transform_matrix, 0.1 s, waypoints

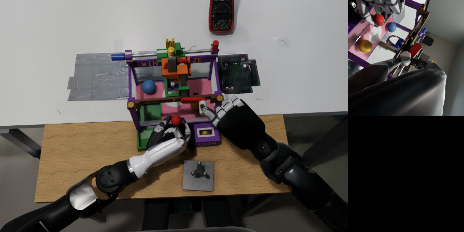R 454 -64 215, 69 64 -34, -2 49 87, 17, tips -6 91 167, -6 134 176, -16 97 119, -34 98 119, -51 98 109. L 476 -2 107, 97 -23 2, -23 -97 12, 25, tips -14 94 170, -15 145 176, 1 103 122, 22 107 121, 38 110 118. Camera 149 -7 872, 40 1 -92, -3 -100 -3
right matrix: -0.722 -0.020 0.692 0.454 0.598 0.486 0.638 -0.064 -0.349 0.874 -0.339 0.215; gripper: 0.017; thumb: -0.006 0.091 0.167; index: -0.006 0.134 0.176; middle: -0.016 0.097 0.119; ring: -0.034 0.098 0.119; little: -0.051 0.098 0.109
left matrix: 0.011 -0.230 0.973 0.476 0.118 -0.966 -0.230 -0.002 0.993 0.117 0.017 0.107; gripper: 0.025; thumb: -0.014 0.094 0.170; index: -0.015 0.145 0.176; middle: 0.001 0.103 0.122; ring: 0.022 0.107 0.121; little: 0.038 0.110 0.118

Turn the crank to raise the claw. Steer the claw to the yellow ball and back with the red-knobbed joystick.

right matrix: -0.723 -0.023 0.691 0.440 0.592 0.494 0.636 -0.064 -0.356 0.869 -0.344 0.215; gripper: 0.000; index: -0.006 0.133 0.176
left matrix: 0.010 -0.220 0.975 0.476 0.114 -0.969 -0.220 -0.002 0.993 0.113 0.016 0.107; gripper: 0.000; thumb: -0.014 0.093 0.170; index: -0.015 0.145 0.177; middle: 0.001 0.103 0.121
